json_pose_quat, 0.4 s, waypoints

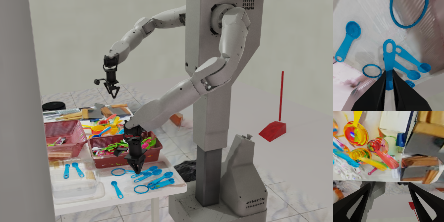R 518 -318 191, 0 0 -100, 0 -100 0, 89. L 595 417 54, -8 2 -100, -69 -72 4, 14. Base. Head 9 54. Camera 1038 1841 884, -35 -87 -34, -93 38 0
{"right": {"position": [0.518, -0.318, 0.191], "rotation": [0.002, 1.000, -0.002, 0.000], "gripper": 0.089}, "left": {"position": [0.595, 0.417, 0.054], "rotation": [0.006, 0.926, -0.376, -0.041], "gripper": 0.014}, "base": [0.000, 0.000, 0.000], "head": [0.150, 0.946]}

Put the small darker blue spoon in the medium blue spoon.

{"right": {"position": [0.518, -0.319, 0.190], "rotation": [0.003, 1.000, -0.004, 0.000]}, "left": {"position": [0.594, 0.415, 0.054], "rotation": [0.006, 0.926, -0.374, -0.043], "gripper": 0.006}}
